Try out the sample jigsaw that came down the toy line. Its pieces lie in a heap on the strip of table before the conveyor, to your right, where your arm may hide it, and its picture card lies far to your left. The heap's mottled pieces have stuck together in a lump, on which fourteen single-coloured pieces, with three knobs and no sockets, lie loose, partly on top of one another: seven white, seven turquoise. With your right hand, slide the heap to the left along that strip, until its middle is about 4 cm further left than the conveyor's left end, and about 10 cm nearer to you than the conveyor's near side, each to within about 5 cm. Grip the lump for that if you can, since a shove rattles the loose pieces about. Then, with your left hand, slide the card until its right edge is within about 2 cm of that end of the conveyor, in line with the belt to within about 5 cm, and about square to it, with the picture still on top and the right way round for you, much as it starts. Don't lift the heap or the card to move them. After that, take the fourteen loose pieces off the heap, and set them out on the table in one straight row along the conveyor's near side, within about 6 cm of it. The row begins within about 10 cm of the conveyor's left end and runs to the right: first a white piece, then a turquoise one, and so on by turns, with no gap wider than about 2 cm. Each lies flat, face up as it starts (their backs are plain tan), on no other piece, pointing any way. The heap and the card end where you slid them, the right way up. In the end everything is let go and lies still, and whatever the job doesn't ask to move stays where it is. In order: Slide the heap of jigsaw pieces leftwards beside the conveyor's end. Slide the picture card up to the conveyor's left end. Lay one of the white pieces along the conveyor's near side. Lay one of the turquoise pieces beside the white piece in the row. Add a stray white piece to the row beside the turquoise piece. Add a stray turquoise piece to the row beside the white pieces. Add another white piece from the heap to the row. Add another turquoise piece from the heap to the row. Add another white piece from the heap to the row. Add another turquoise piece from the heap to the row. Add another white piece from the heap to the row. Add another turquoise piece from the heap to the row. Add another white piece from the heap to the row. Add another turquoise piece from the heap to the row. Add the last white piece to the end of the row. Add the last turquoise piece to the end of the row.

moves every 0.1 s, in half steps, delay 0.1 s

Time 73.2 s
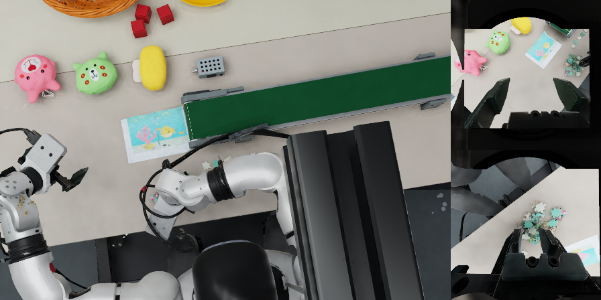C581 R479801271502600494410504542028e521744279 L426770292541576551578500437076e429736227

R497512487493498511500
R494510490
R497512493
R499510496
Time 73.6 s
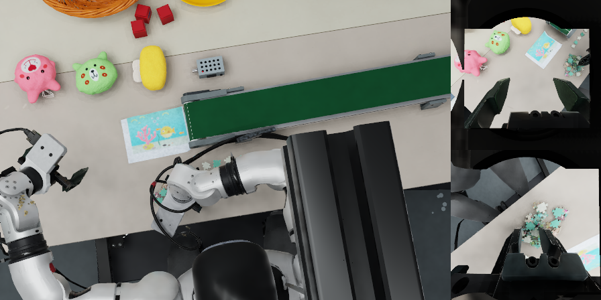C581 R479802271495599490410500544028e526746281 L426770292541576551578500437076e429736227

R499506496
R498504498
hold
hold
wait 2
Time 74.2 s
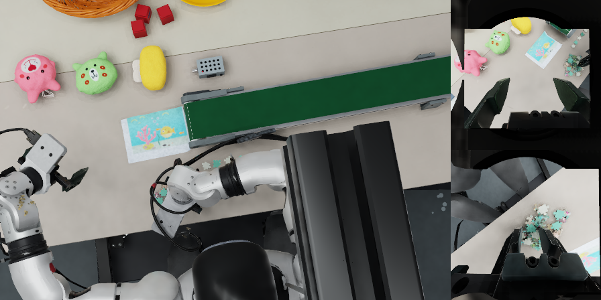C581 R479803270495599489410500543028e526747281 L426770292541576551578500437076e429736227

R500502502500500500495
R500500502500500500495
R500500500500500500494
R500500500500498500494
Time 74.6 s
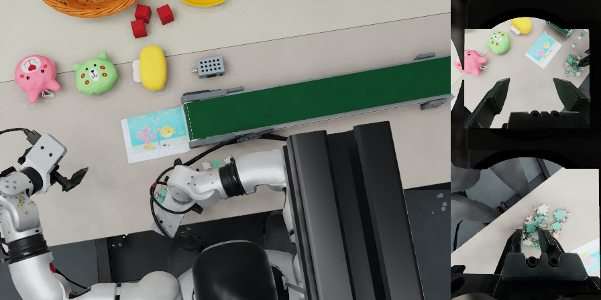C581 R479803270495599489410500543023e526747281 L426770292541576551578500437076e429736227

R500500500500500500494
R500500500500500500494
R500500500500500500494
R500500500500500500494
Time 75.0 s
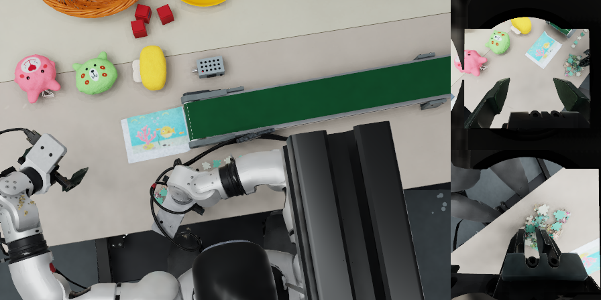C581 R479803270495599489410500543016e526747281 L426770292541576551578500437076e429736227

R498494500500500500495
R498490500500500500495
R500490500
R500492500
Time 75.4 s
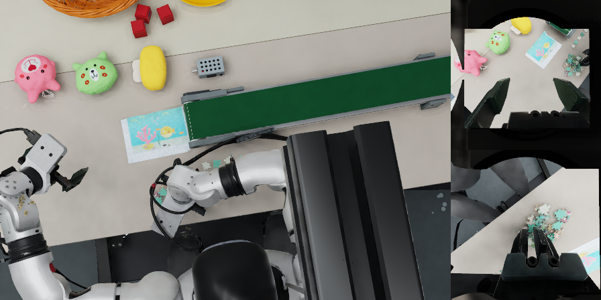C581 R479803270495599490410500543008e526747281 L426770292541576551578500437076e429736227

R500494498
R500496500
R500496500
R500496500
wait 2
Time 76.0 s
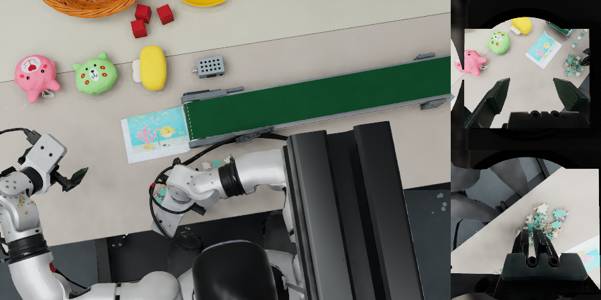C581 R479802270495599490410500543007e526747281 L426770292541576551578500437076e429736227

hold
hold
hold
R502492500500500500521
R503486503500500500521
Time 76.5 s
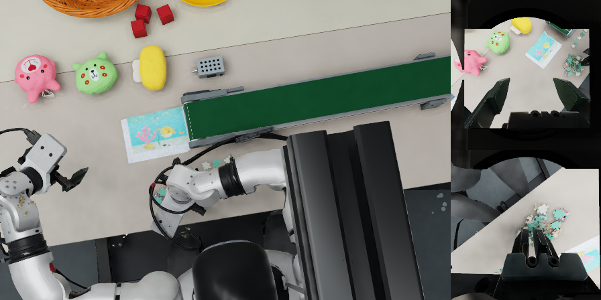C581 R479802270495599490410500543012e526746281 L426770292541576551578500437076e429736227

R502488500500500500512
R500496498
hold
hold
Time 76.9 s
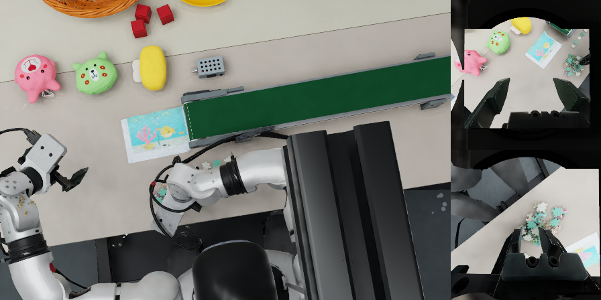C581 R479800271495599490410500543028e526745281 L426770292541576551578500437076e429736227

R496504499502498500500
R494508499504496501500
R494512501
R498516502
R497516503
R500514502
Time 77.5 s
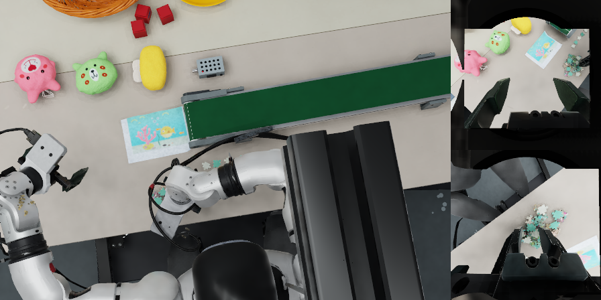C581 R478802270495599490409500541028e525746281 L426770292541576551578500437076e429736227

R500510502
R500508500
R500506500
R500504500
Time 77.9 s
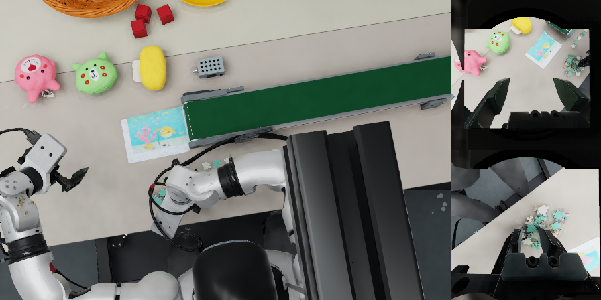C581 R478803270495599490409500541028e525747281 L426770292541576551578500437076e429736227

R500504502
R500504502
R500504500
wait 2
R500500502500500500495
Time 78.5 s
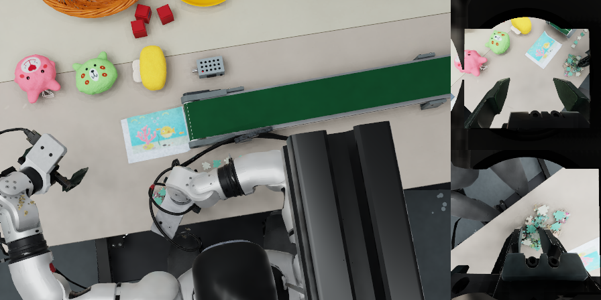C581 R478803270495599491409499541028e525747281 L426770292541576551578500437076e429736227

R500500502500500500495
R500500500500500500494
R500500500500500500494
R500500500500500500494
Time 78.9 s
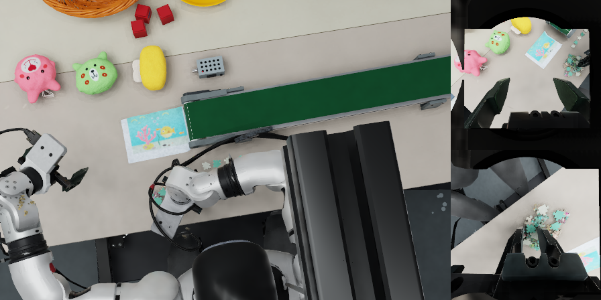C581 R478803270495599491409499541021e525747281 L426770292541576551578500437076e429736227

R500500500500500500494
R500500500500500500494
R500500500500500500494
R500494500500500500495
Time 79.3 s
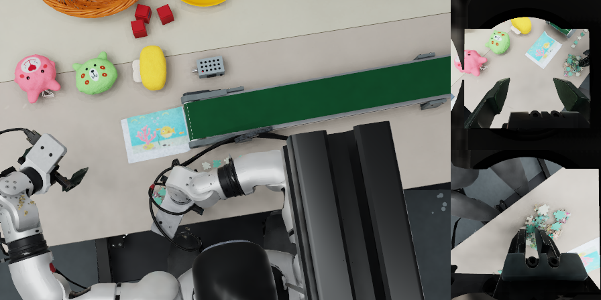C581 R478803270495599491409500541013e525747281 L426770292541576551578500437076e429736227

R500490500
R500490500
R500492500
R500494500
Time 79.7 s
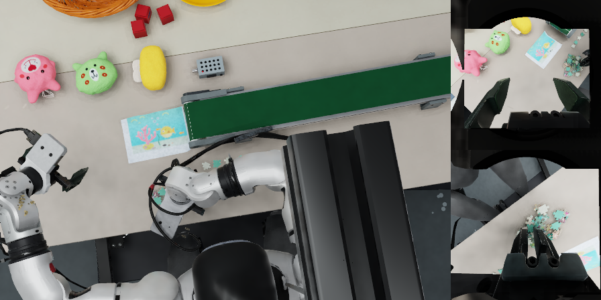C581 R478803270495599491409499541009e525747281 L426770292541576551578500437076e429736227

R500496500
R500496500
R500496500
hold
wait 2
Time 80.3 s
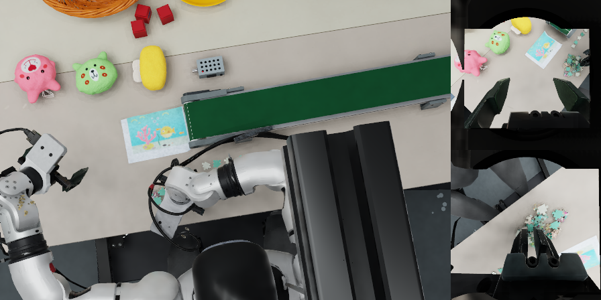C581 R478802270495599491409499541009e525746281 L426770292541576551578500437076e429736227

hold
R502492502500500500519
R502486502500500500519
R502488502500500500511
R500496500
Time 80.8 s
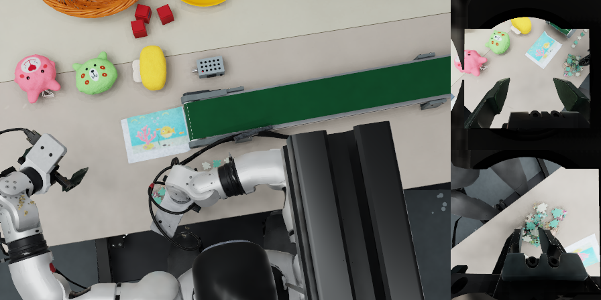C581 R478801271495600491409499541027e525745281 L426770292541576551578500437076e429736227

hold
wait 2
R498510500498498502500
R496518499
R496520499
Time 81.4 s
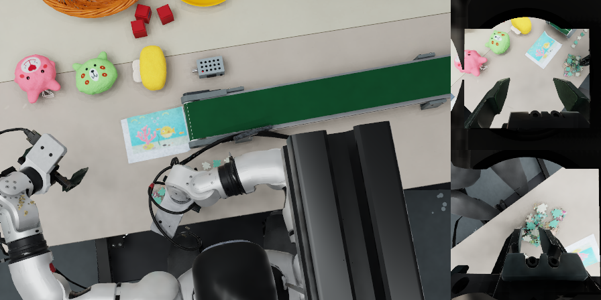C581 R478801270495599490409499541028e526745281 L426770292541576551578500437076e429736227

R498516500
R500510502
R500506502
R500506500
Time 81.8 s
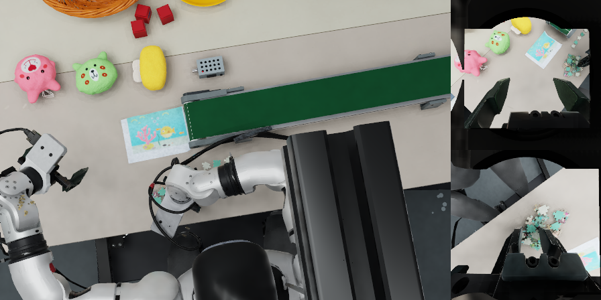C581 R478803270495599489409500541028e525747281 L426770292541576551578500437076e429736227

R500504500
R500504500
hold
hold
hold
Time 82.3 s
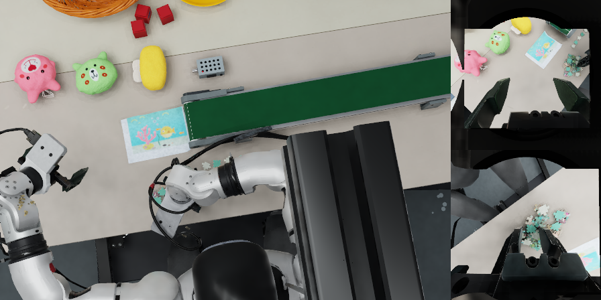C581 R478803270495599490409499540028e525747281 L426770292541576551578500437076e429736227

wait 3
R500500500498500500495
R498500500498500500495
R500500500500500500494
R500500500500500500494
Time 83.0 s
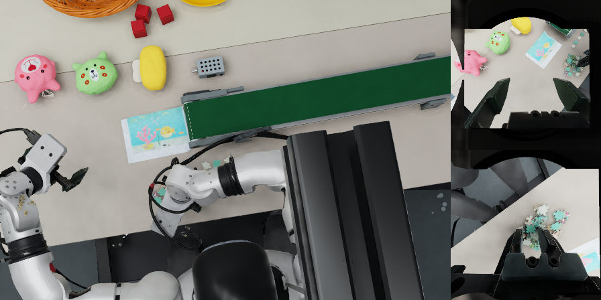C581 R478803270495599490408499540023e525747281 L426770292541576551578500437076e429736227

R500500502500500500494
R502500502500500500494
R500500502500500500494
R500500500500500500494
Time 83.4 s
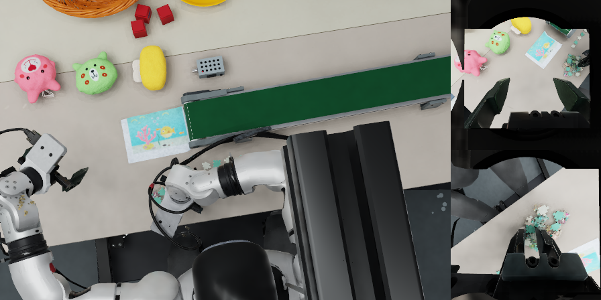C581 R478803270495599490408499540016e525747281 L426770292541576551578500437076e429736227

R500494502500500500494
R500490500500500500495
R500490502
R500492500
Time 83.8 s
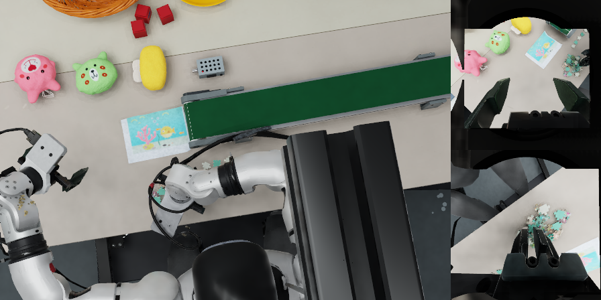C581 R478803271495599490408499540008e525747281 L426770292541576551578500437076e429736227

R500496498
R500496498
R498496498
R498496498
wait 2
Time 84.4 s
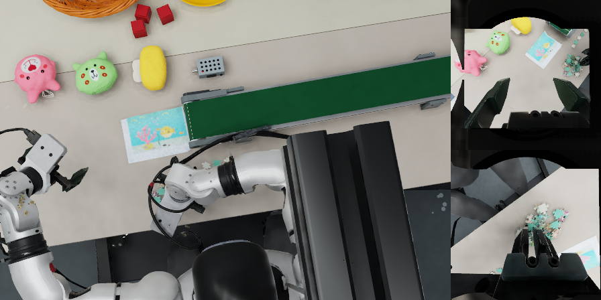C581 R478802271495599490408499540008e525746281 L426770292541576551578500437076e429736227

hold
hold
R500494500500500500521
R502486500500500500521
